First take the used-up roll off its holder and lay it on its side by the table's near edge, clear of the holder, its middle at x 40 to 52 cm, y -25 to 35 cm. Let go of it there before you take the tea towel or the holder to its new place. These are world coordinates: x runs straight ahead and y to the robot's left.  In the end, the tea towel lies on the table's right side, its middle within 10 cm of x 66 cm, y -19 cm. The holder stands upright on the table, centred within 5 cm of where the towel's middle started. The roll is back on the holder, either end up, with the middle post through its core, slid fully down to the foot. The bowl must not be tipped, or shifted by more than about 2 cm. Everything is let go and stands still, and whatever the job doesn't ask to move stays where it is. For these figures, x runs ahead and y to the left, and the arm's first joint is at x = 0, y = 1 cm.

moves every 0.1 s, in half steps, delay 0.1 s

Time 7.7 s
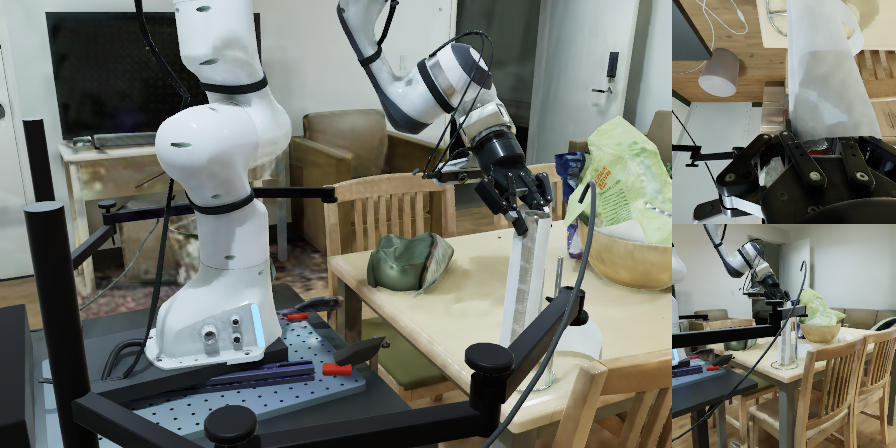C518 R583574477526571435592501539044e474459487

R496328495
R491320499498496494490
R485320501496498495490
R483322500
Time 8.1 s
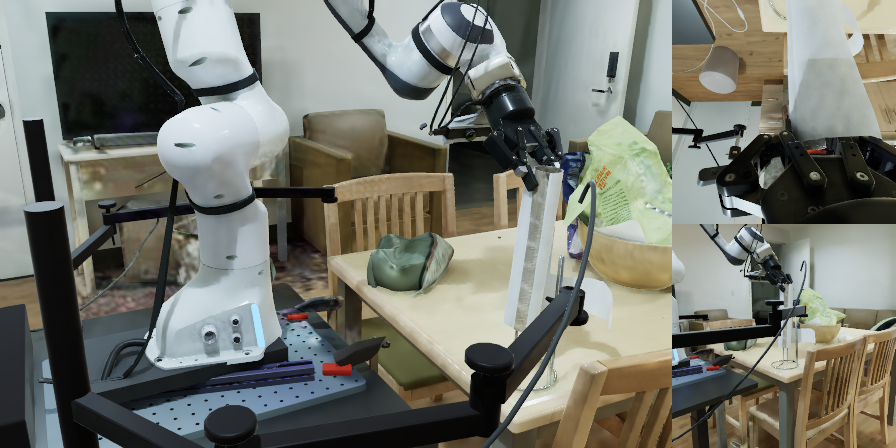C518 R585553477528571435592500540044e461458491

R481326500
R481330500
R482334502
R482340504
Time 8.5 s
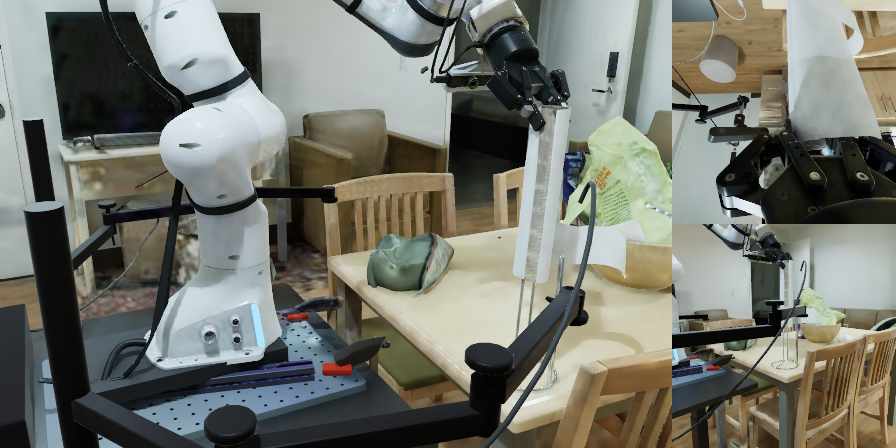C518 R585529476529569434592499540044e451459493

R482346504
R483366506
R483382506505498502490
R481420506506498504490
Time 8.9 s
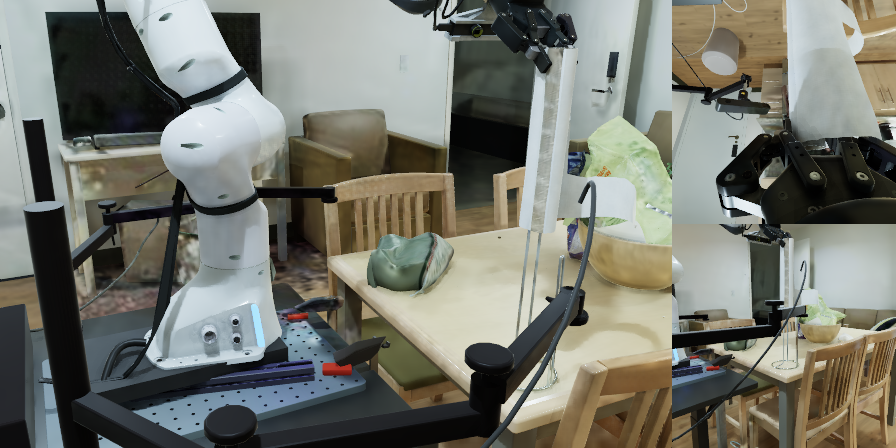C518 R585510476530568433592499540044e448460494

R481452506506498504490
R481474506506500504490
R482484508
R482486508
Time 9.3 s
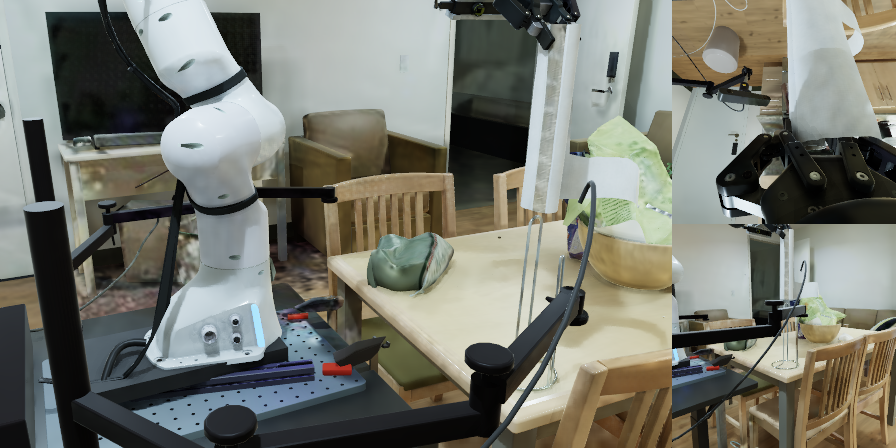C518 R585505476529569434592499540044e448460493

R484486510
R486486507
R489488504
R492492501
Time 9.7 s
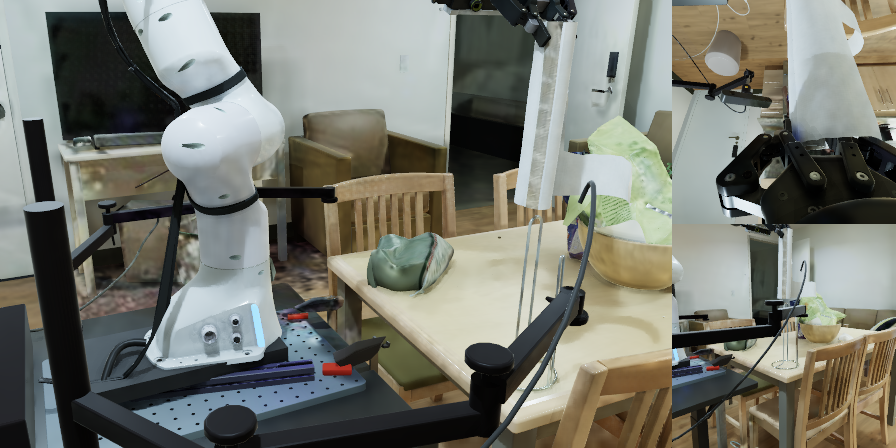C518 R583504477528571435592500540044e448460493

R493496498
R497500499
hold
R499504498
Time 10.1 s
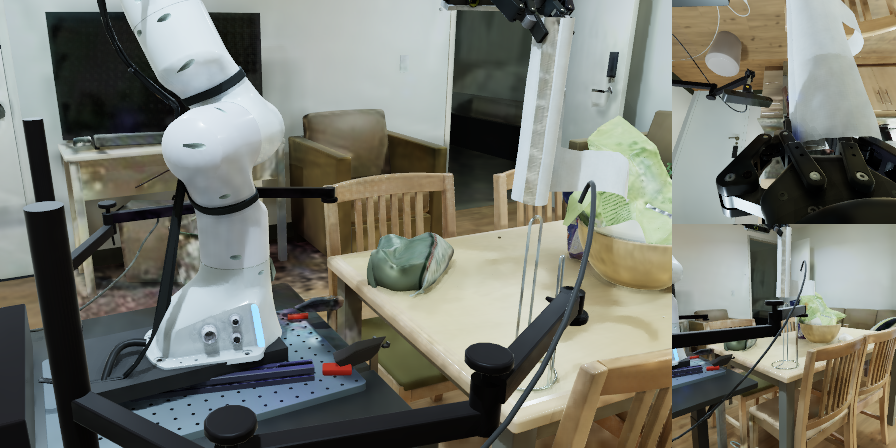C518 R583503477528571435592500540044e447460493

R499504498
R499504498
R499504498
R499504498
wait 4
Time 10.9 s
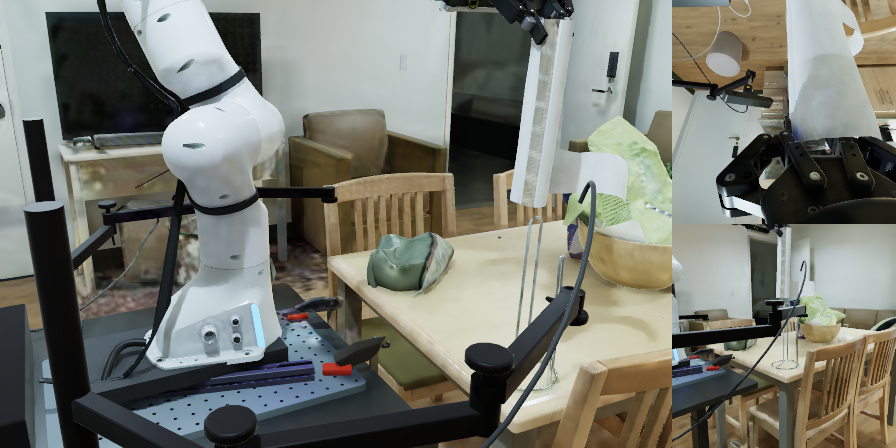C518 R582504477528571435592500540044e446460493

hold
R487490517511506496490
R472482535521512495490
R465488552534518495490
R466494560542524494490
R478520558546526493490
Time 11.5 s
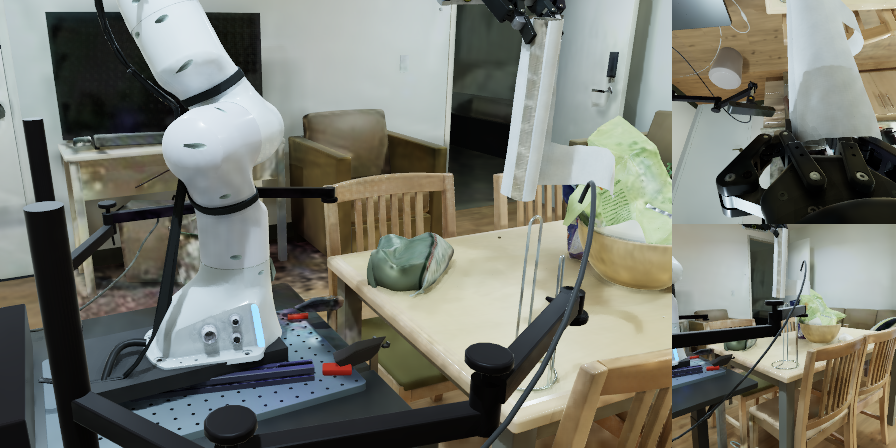C518 R578503483526579444594493534044e445461493

R491544554547528495490
R500564549547528495490
R505576547549528496490
R511582549549528494490
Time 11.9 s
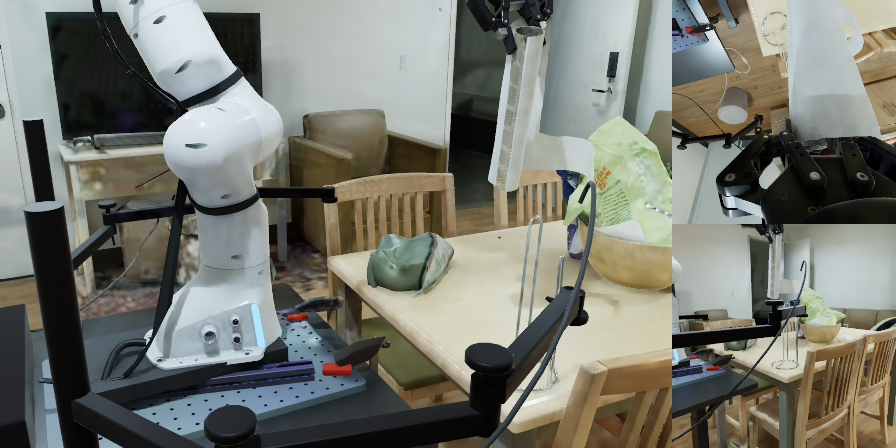C518 R576510490522589461597484519044e444461492

R512584549549528494490
R513584550548528492490
R511584551548528492490
R509588550549530494490
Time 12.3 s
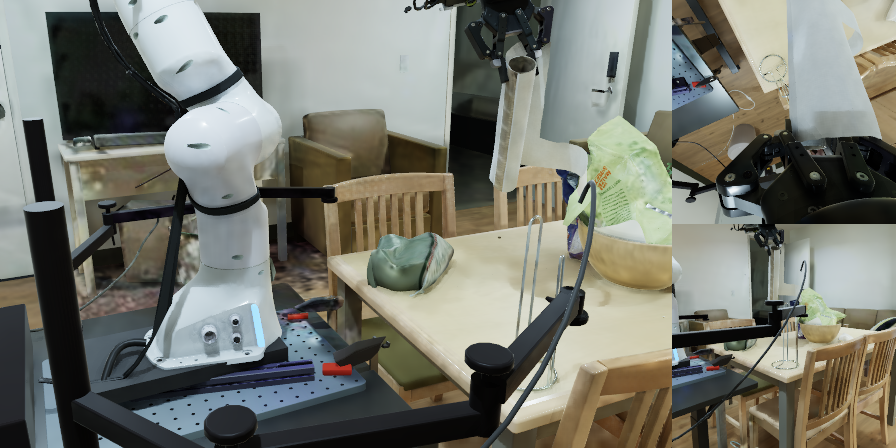C518 R577522497521596481598479502044e444460490

R505590547549530494490
R501594540547528495490
R499598534544526493490
R496582525534522495490
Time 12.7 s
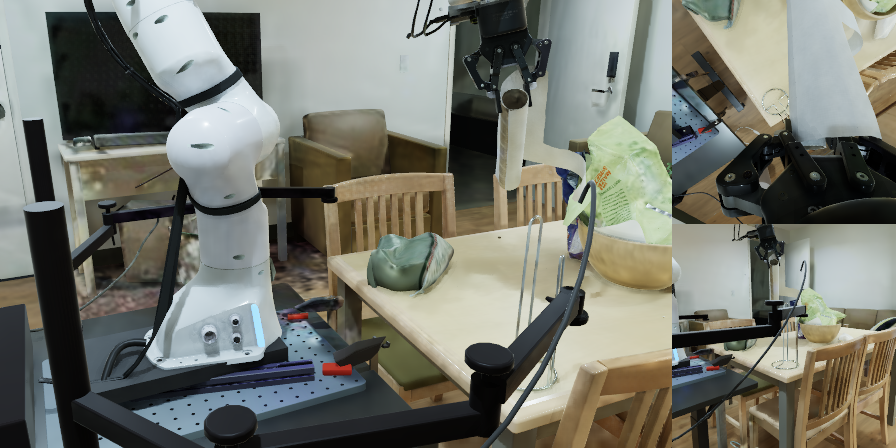C518 R577535504522597502596478485044e444460489

R492582520532520495490
R489584518530520496490
R489588517532520495490
R485594512530516496490
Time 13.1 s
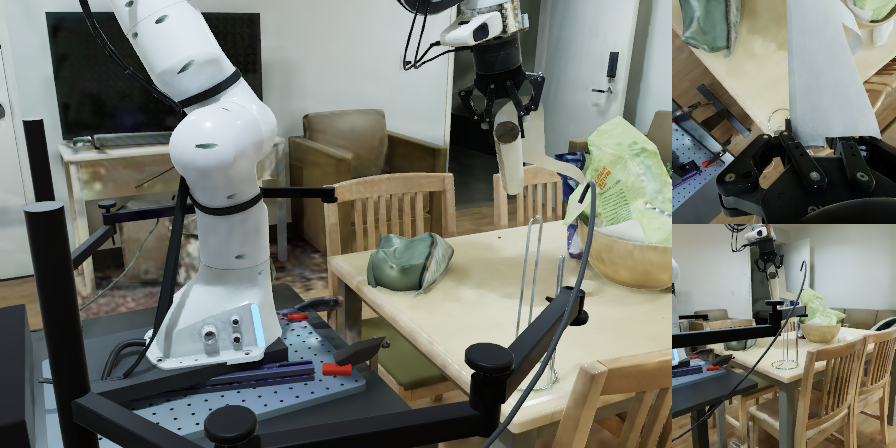C518 R576547506525596516594480472044e443460486

R486596507528514497490
R486600507528512497490
R491576505521510499490
R492576503519508500490
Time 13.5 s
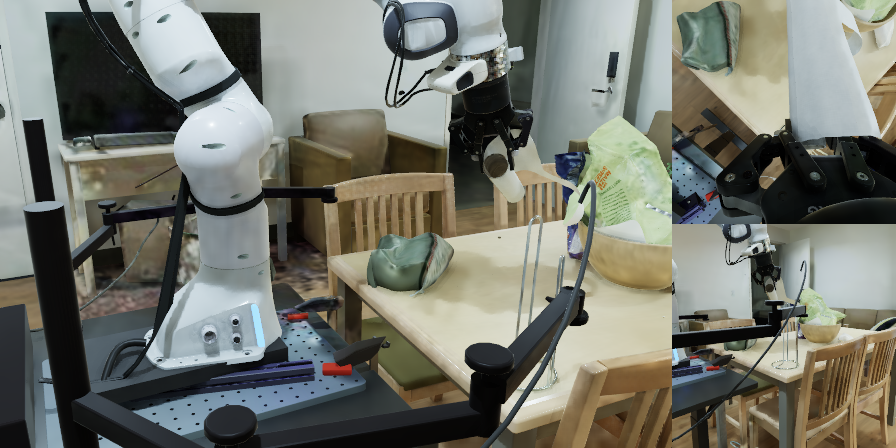C518 R573561507528592527592483463044e445459483

R492580503519508500490
R492590503523510499490
R494574502516508499490
R494580500516506499490
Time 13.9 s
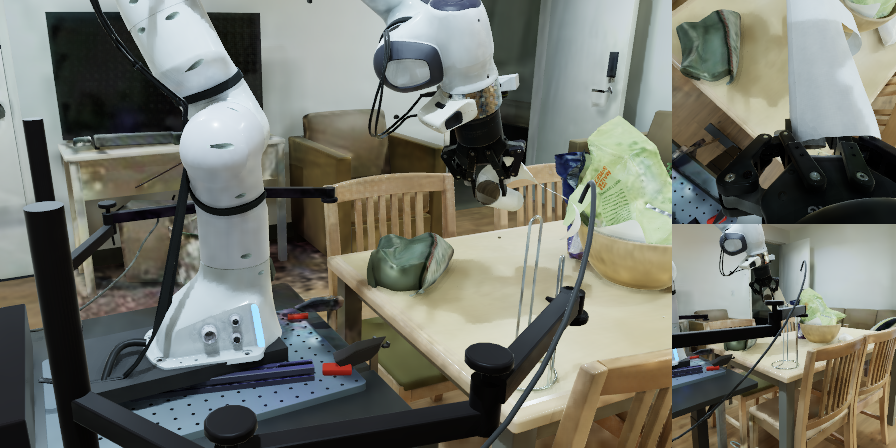C518 R571572506530588536590486458044e450458480

R494582500517506500490
R496570501515506499490
R495580498515508501490
R495586498515508501490
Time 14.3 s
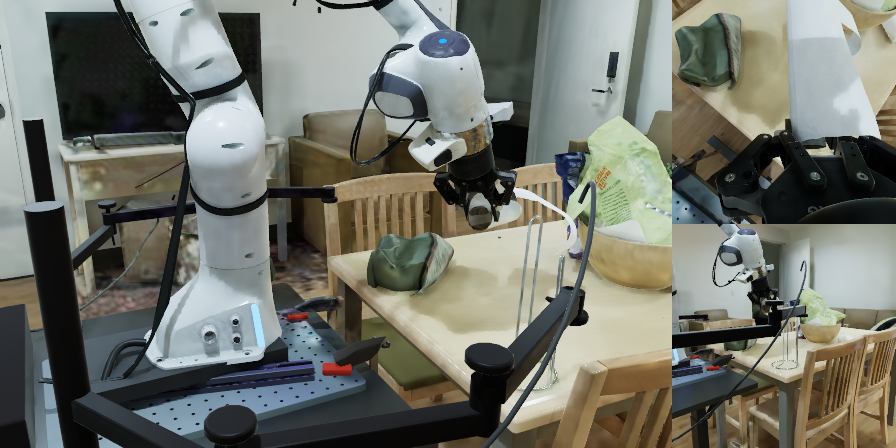C518 R569581506532584543588490454044e457457478

R497572499513506500490
R496582495513506500490
R496586495515506499490
R501572497513506500490
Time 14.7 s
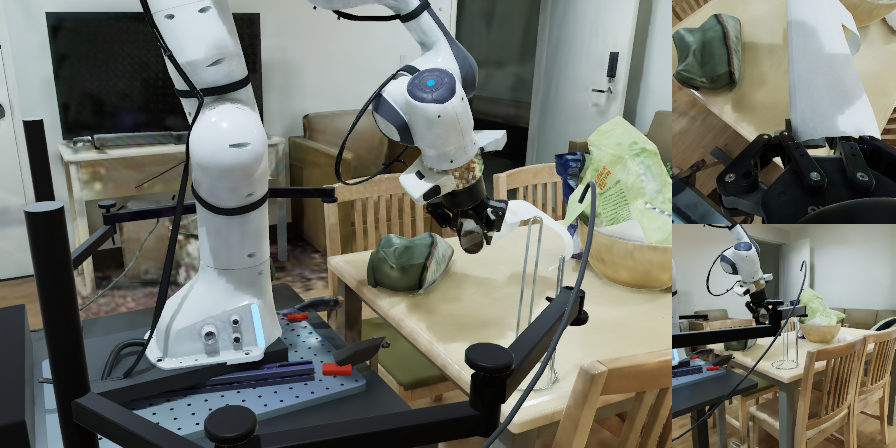C518 R566592506535580548586493449044e467457477

R502580499515506501490
R505584502519506500490
R505590502521506499490
R504600499517506500490
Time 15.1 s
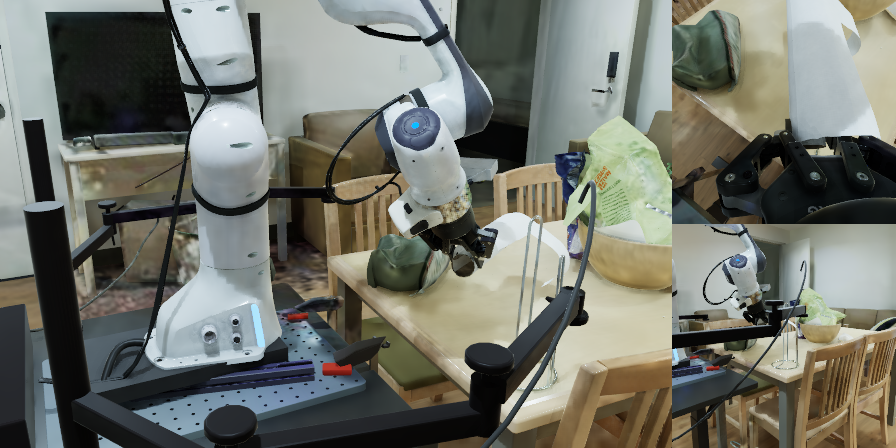C518 R563603506537576554584497446044e478459478

R503606497513504502490
R504610499511502501490
R506588500509502501490
R506586500507500502490
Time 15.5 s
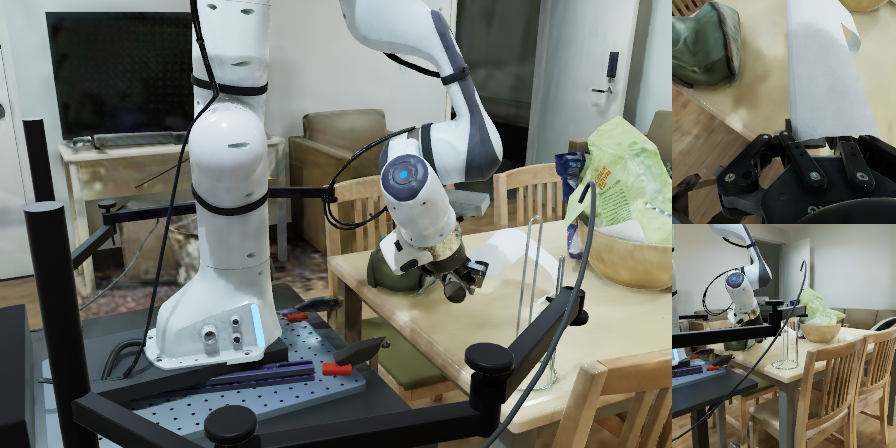C518 R561616506538572557583500445044e492463479

R504580501
R503574503
R503570503
R503558503
